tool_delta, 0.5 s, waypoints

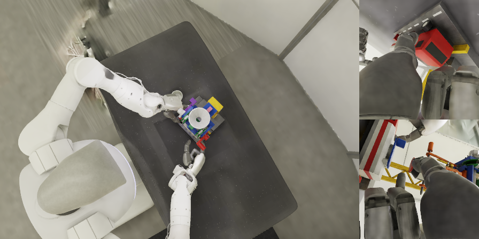R 58 1217 91, -26 19 95, -92 -33 -19, 22, tips -47 -82 194, -43 -109 193, -23 -77 97, -4 -81 91, 15 -88 82. L 9 1271 223, 32 89 -33, 72 0 69, 65, tips -52 61 200, -51 138 199, -21 75 100, -1 76 94, 18 83 84. Camera 1322, 0 99 16, 100 0 0

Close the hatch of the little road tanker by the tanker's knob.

R496501474500500500502t500500500i500500500 L501499476500500500503t500501500i500499500r500500500
